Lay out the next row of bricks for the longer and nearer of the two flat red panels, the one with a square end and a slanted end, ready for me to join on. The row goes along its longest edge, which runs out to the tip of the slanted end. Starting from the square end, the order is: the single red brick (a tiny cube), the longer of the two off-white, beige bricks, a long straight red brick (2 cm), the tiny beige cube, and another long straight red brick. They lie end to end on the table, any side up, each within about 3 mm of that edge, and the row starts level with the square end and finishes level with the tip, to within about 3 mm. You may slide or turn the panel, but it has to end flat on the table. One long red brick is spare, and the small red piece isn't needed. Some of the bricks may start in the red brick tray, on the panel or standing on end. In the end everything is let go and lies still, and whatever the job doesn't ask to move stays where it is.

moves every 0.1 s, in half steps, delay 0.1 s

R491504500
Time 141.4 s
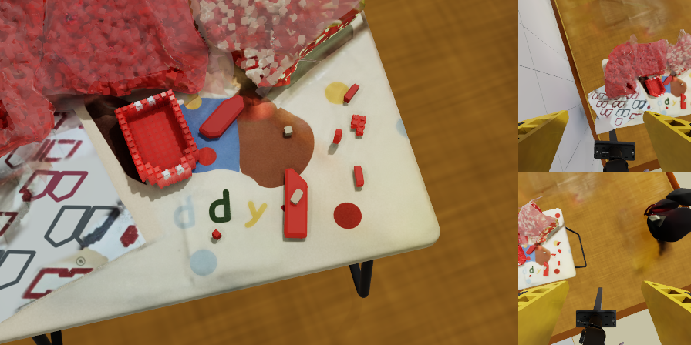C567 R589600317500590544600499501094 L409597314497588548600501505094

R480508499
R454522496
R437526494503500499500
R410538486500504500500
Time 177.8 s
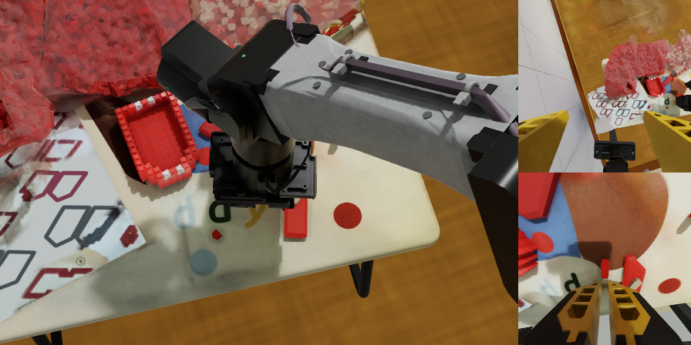C567 R501672311501600499600499498007 L409597314497588548600501505094

R497502501
hold
hold
hold
R497500501502500501514
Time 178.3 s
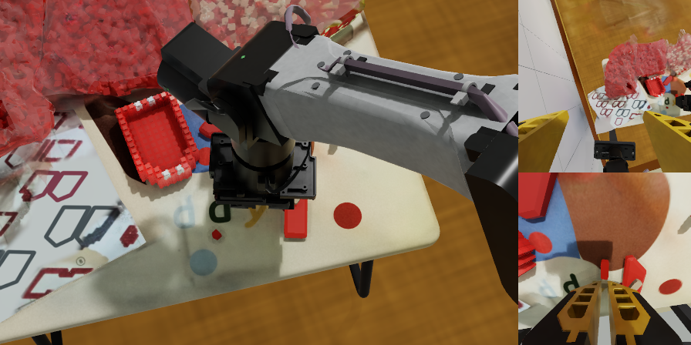C567 R502672311501600499600499498007 L409597314497588548600501505094

R499500502502500501514
R500500500500500500508
hold
hold
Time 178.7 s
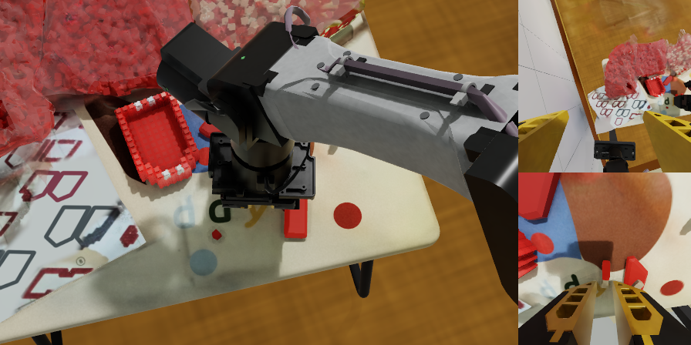C567 R501672311500600500600500498020 L409597314497588548600501505094

hold
R492478507504500505500
R484460514507500508500
R483440516508500511500
R478422520511500513500
R481408524512502515500
R483400527512504515500
R495408536512510515500
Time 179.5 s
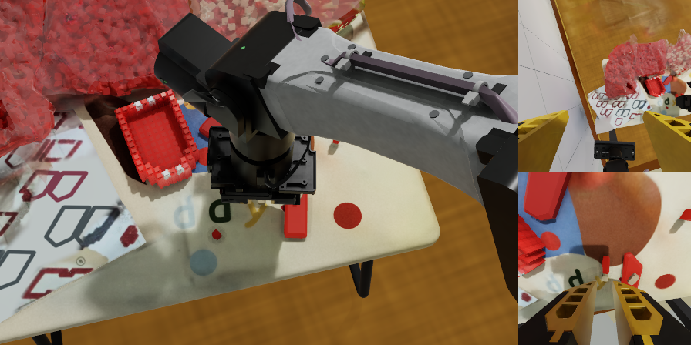C567 R501668311500600500600500498020 L409597314497588548600501505094

R504420548512516515500
R524452569509528514500
R543478595505538512500
R564478619507550513500
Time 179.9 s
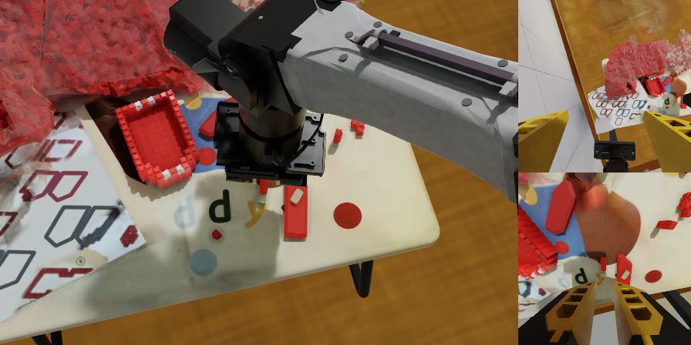C567 R504663316498600501600502490020 L409597314497588548600501505094

R575474632507558513500
R579476621505558512500
R577476606504554509500
R560478584503544508500
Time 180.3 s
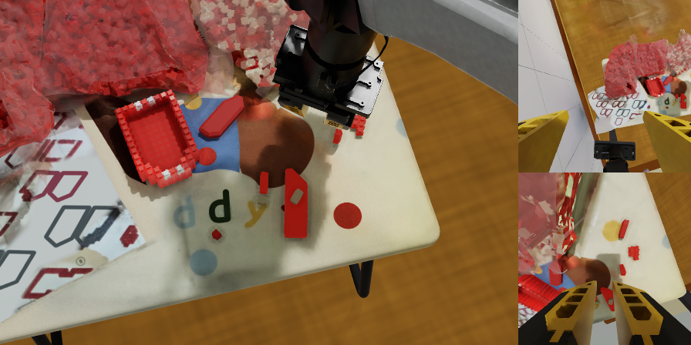C567 R517662335495600504592506462020 L409597314497588548600501505094

R544480571505536507500
R529506544502524505500
R523528526500518504500
R515534515499510502500
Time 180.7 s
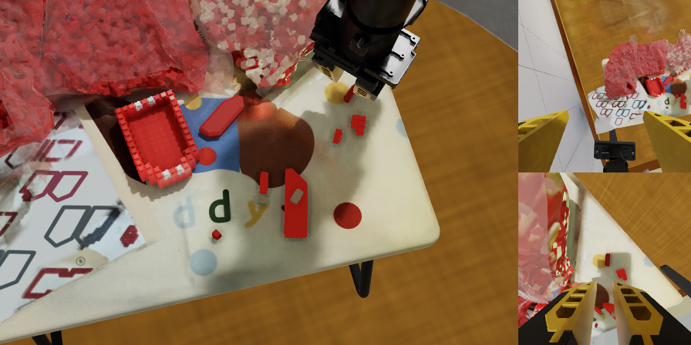C567 R524662343494600505584508447020 L409597314497588548600501505094

R515534506497508501500
R512526504
R511518506
R512510507
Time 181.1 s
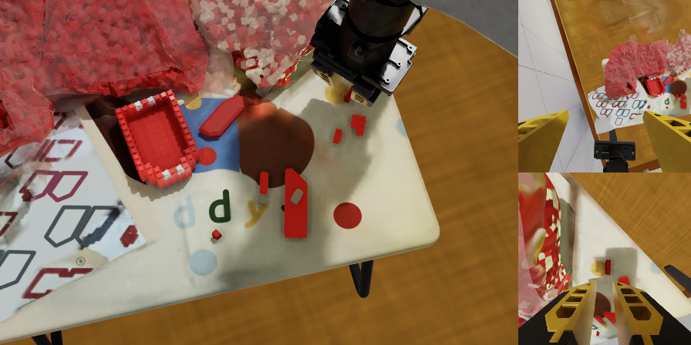C567 R524667344493600504583508445020 L409597314497588548600501505094

R512506507
R512506507
R512504507
R512504507
R511504506
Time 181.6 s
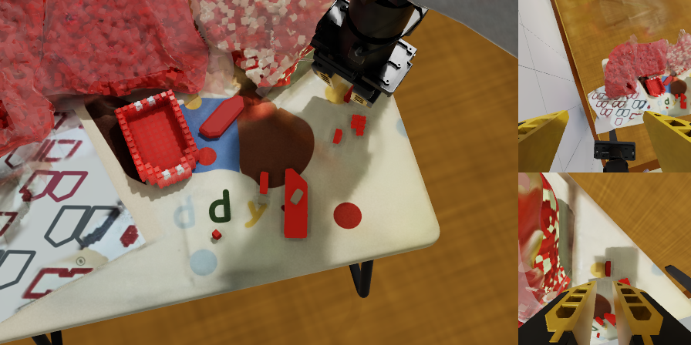C567 R525667344493600504583508444020 L409597314497588548600501505094

R505504503
hold
hold
hold
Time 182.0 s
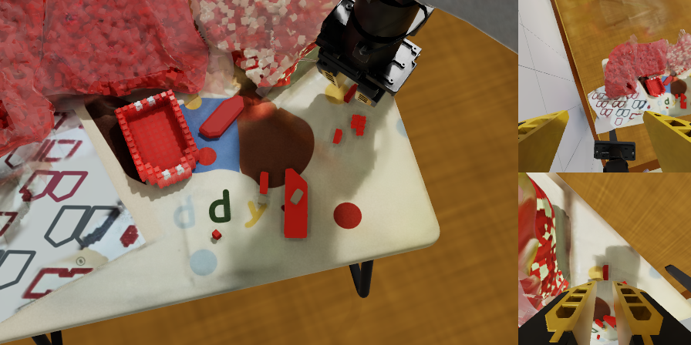C567 R526668345493600504582508443020 L409597314497588548600501505094

hold
R502504501
R504508505
R506518505
R511524506500502500500
R508522502
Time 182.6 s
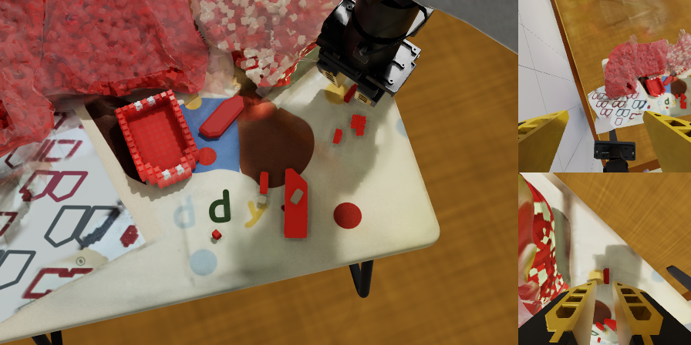C567 R526669345493600505581509443020 L409597314497588548600501505094

R505516498
R502508501
R502506501
hold
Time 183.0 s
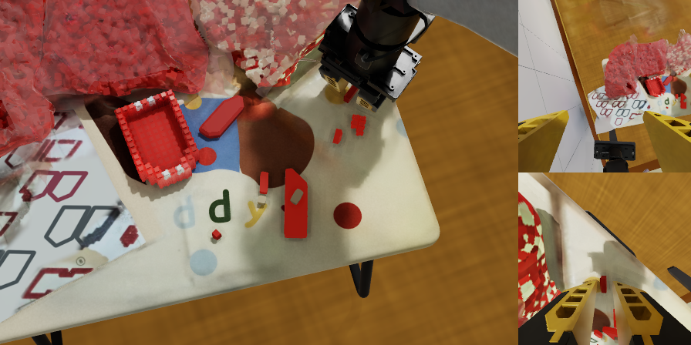C567 R527672346493600505581509442020 L409597314497588548600501505094

hold
hold
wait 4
R500500500500498500487
R500500500500498500487
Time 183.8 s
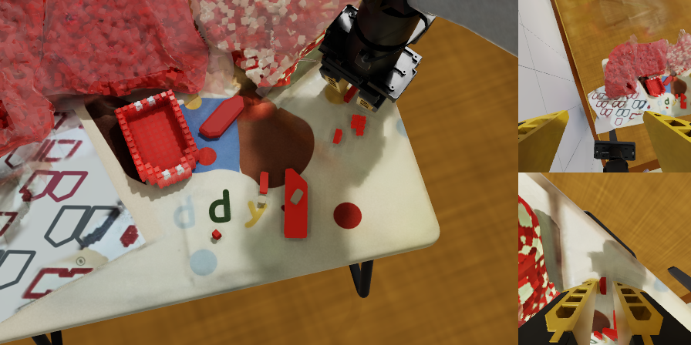C567 R527673346493600505581509442016 L409597314497588548600501505094

R500500500500498500495
hold
R495478509505500503500
R490458519510500503500
R489436521512500504500
R487416525515500506500
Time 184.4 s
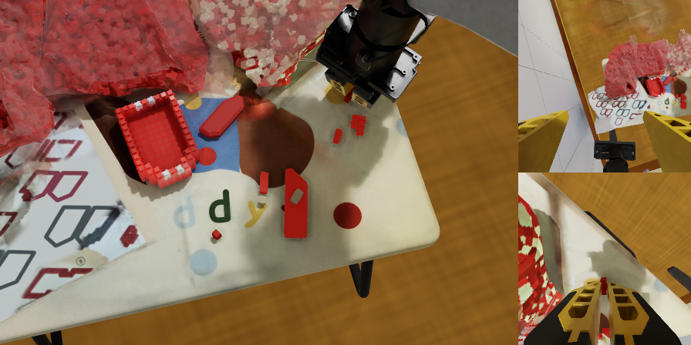C567 R527672346493600504581508442006 L409597314497588548600501505094

R487396525517500507500
R489380521517500507500
R483378516517496507500
R474388511519494508500
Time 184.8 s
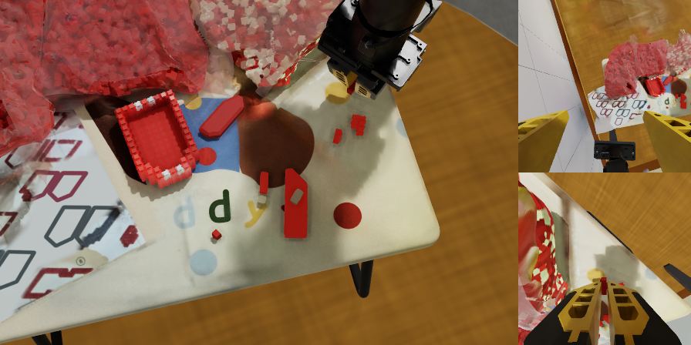C567 R527666345493600503581507442006 L409597314497588548600501505094

R465428481513484505500
R459460453508476502500
R438474415505460498500
R422480395505450496500
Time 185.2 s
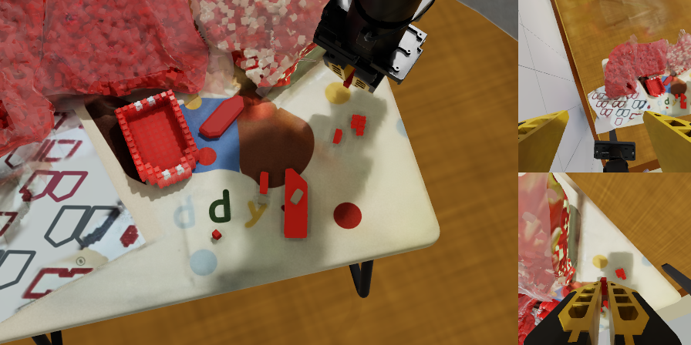C567 R524661341493600504585508448006 L409597314497588548600501505094

R408476384508442497500
R405474380511438497500
R419474392511444497500
R430474409511450497500
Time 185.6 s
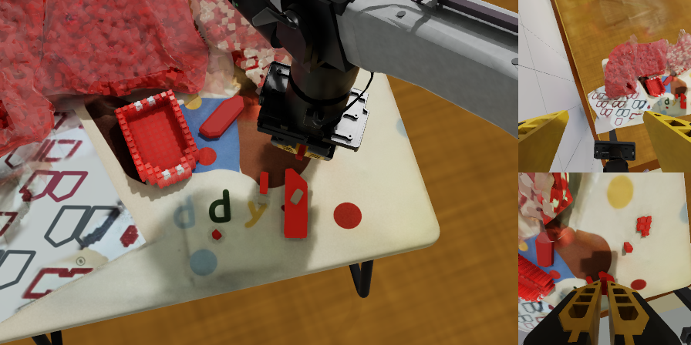C567 R510663320495600499597504476006 L409597314497588548600501505094

R454496437507464495500
R471516456505474491500
R487522477504486493500
R497526489505492494500
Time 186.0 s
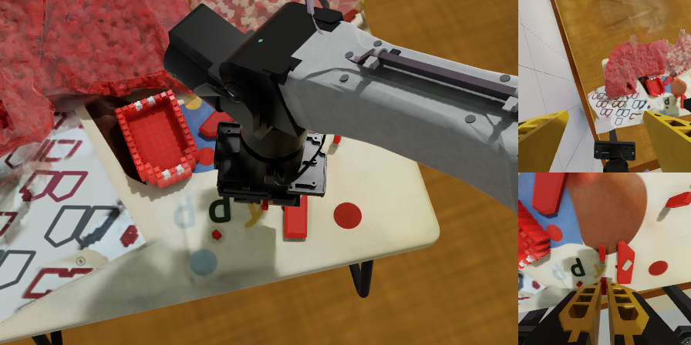C567 R502665309498600498600502494006 L409597314497588548600501505094

R500520496505494494500
R500510496505494496500
R496502498505496496500
R497500496505496496500
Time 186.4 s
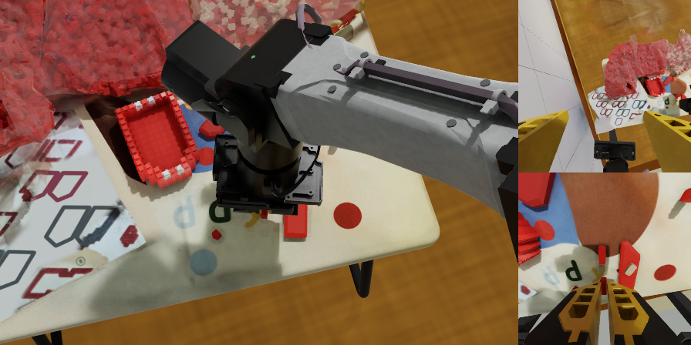C567 R502668308499600498600501496005 L409597314497588548600501505094

R497498496505496496500
R496496498506496497500
R496496498506496497500
R496496498
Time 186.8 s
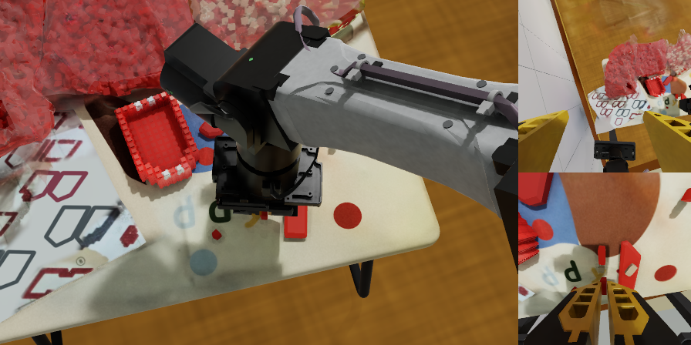C567 R502669308500600498600500497005 L409597314497588548600501505094

R498496499
R499496502
R501496503
hold
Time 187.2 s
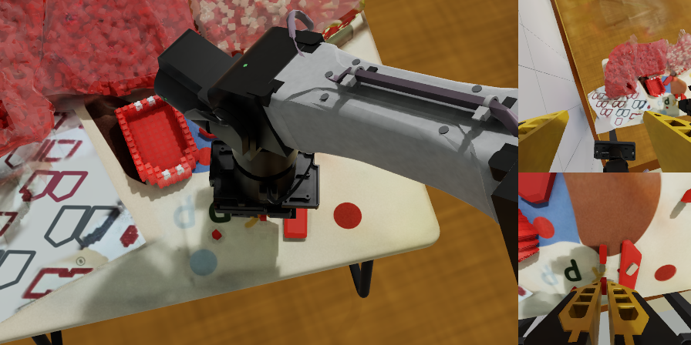C567 R502669308501600500600499498005 L409597314497588548600501505094

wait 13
R497500496
R496504495
R497512494
R496520491
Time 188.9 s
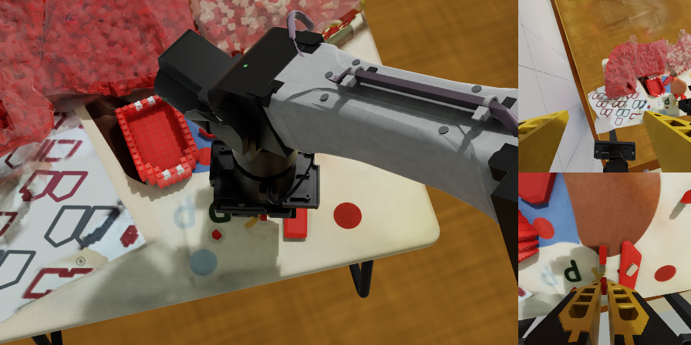C567 R502669308501600500600499498005 L409597314497588548600501505094

R498520490
R497518492
R499514493
R498514495
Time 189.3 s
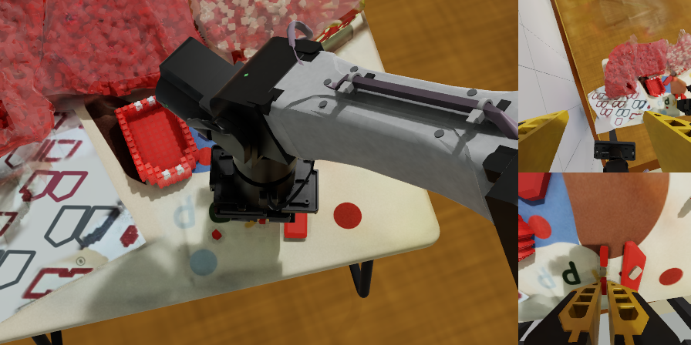C567 R502671308500600501600500498005 L409597314497588548600501505094

R499514493
R499512493
R499512493
R499512493
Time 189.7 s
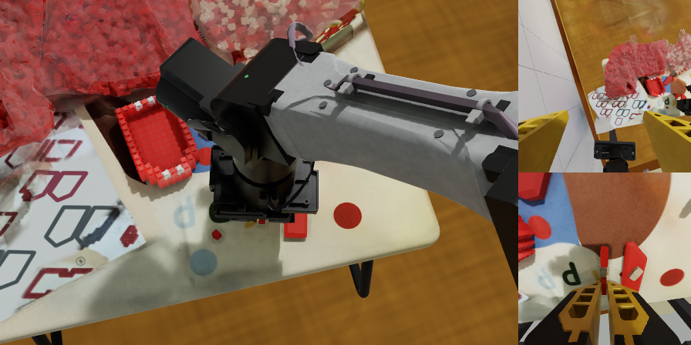C567 R502671308500600501600500498005 L409597314497588548600501505094

R498510495
R500510496
R502510496
R502510496
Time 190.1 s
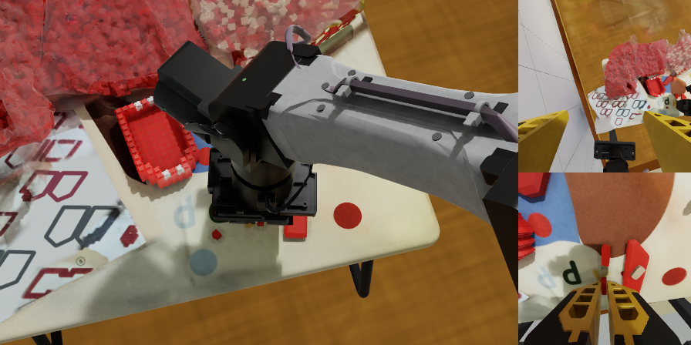C567 R501671307500600501600500498005 L409597314497588548600501505094

R501510498
R501508498
hold
hold
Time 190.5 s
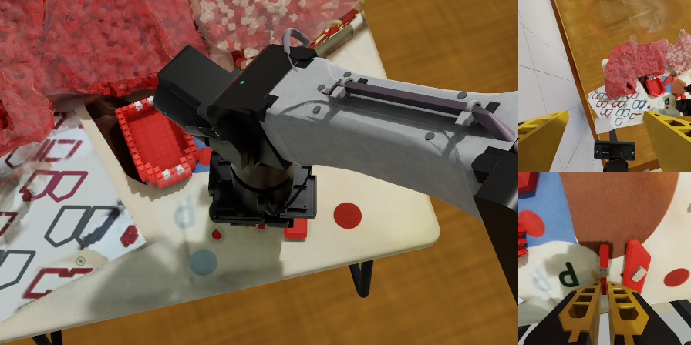C567 R502673307501600500600499498005 L409597314497588548600501505094

hold
R500498500499500502516
R500498500499500502516
R500498500499500502508
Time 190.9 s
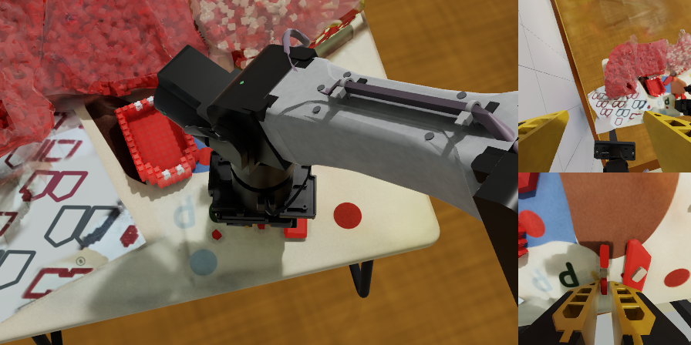C567 R501673307501600500600499498016 L409597314497588548600501505094

hold
hold
hold
R491478509503500506500
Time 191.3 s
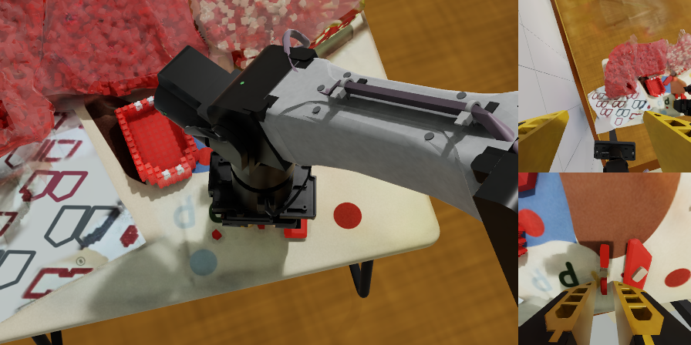C567 R501673307501600500600499498020 L409597314497588548600501505094

R483460516506500510500
R481440519508500511500
R478420520510500512500
R482412526511506513500
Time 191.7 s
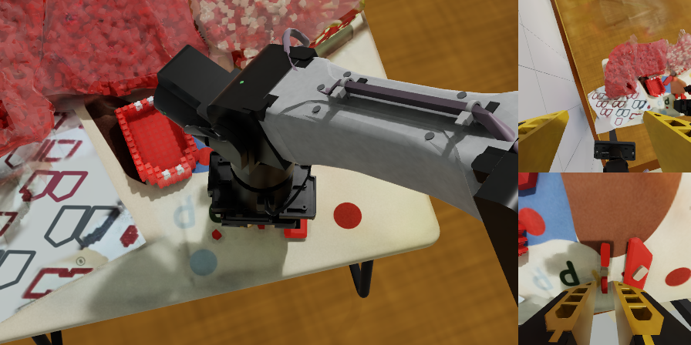C567 R501672306501600499600499498020 L409597314497588548600501505094

R487410529512512515500
R514432521507530508500
R536452512501548503500
R546458520501566503500
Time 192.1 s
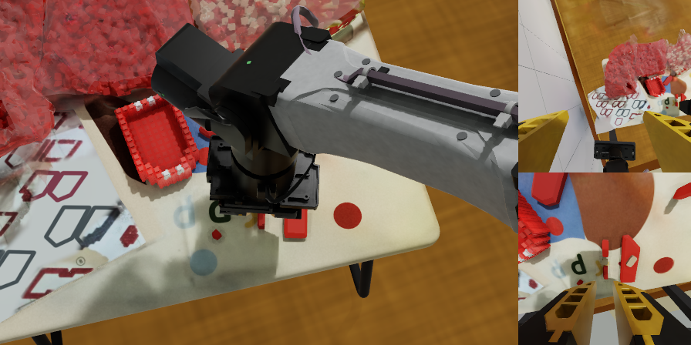C567 R502665307499600501600501492020 L409597314497588548600501505094

R550462522501576503500
R535470523504568505500
R521478525505556507500
R516508513502536501500
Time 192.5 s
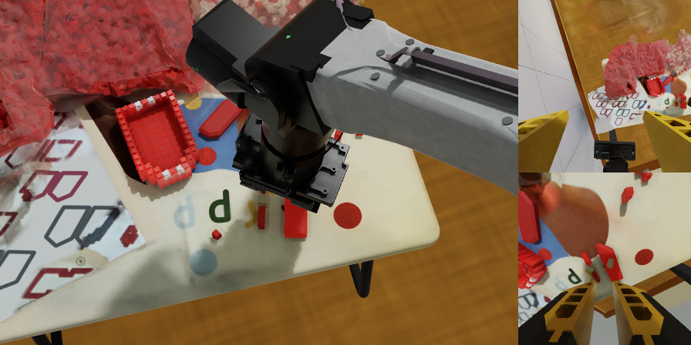C567 R508662310499600500592501461020 L409597314497588548600501505094

R514532507497522496500
R512528504497512496500
R512524504497508496500
R511514506499506497500
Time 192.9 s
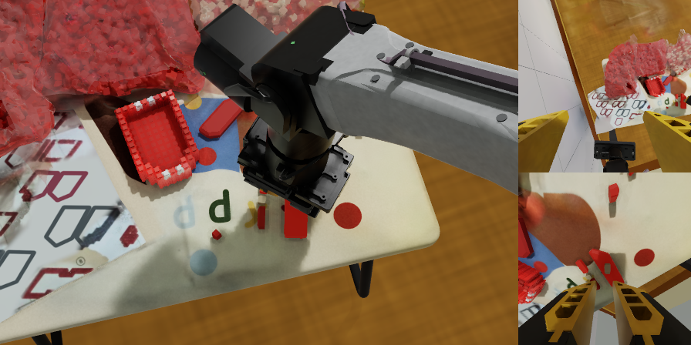C567 R509666311499600500587501452020 L409597314497588548600501505094

R508506506499506497500
R508506506499506497500
R508506506
R508504506
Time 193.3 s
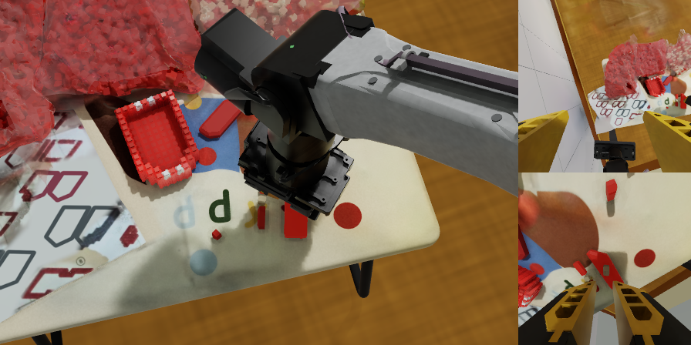C567 R509666311500600500587500451020 L409597314497588548600501505094

R508502506
R504500505
R503500504
hold
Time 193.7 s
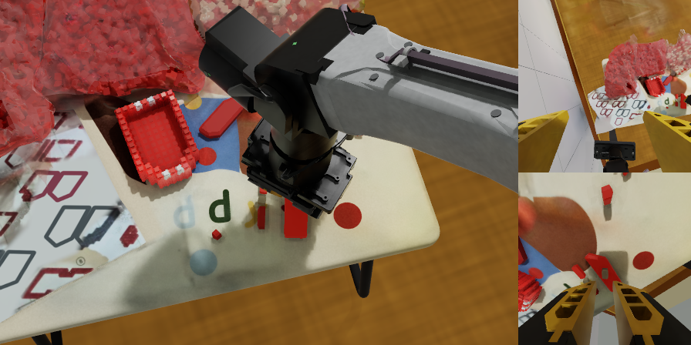C567 R510667311500600499586500449020 L409597314497588548600501505094

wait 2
R501498503
R500502504502496501500
R503506504502494501500
R505514503500490500500
R506522501500488500500
R508526497499488497500
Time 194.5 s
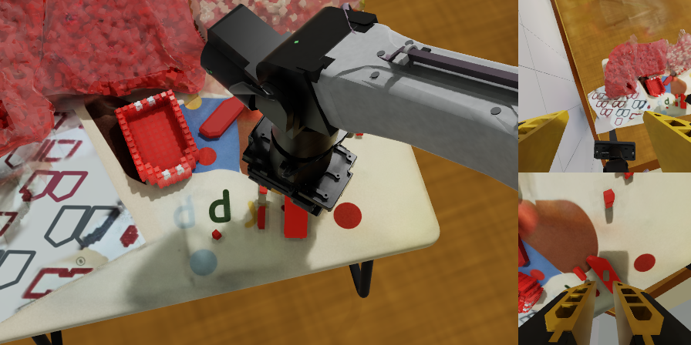C567 R510668312499600500586500450020 L409597314497588548600501505094

R507524495499490497500
R505518496499492497500
R505512496501494498500
R505510496
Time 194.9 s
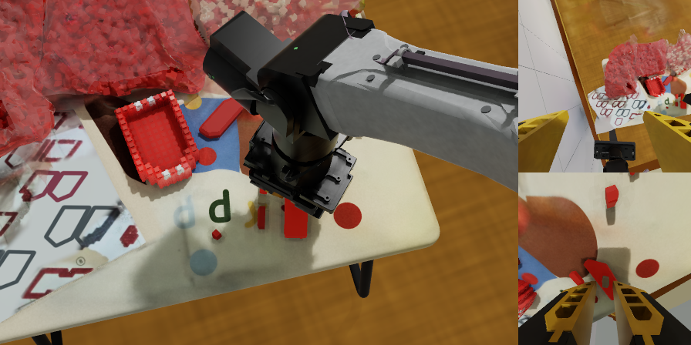C567 R510670312500600499587500451020 L409597314497588548600501505094

R505508496
R505506496
R504506497
R504504497
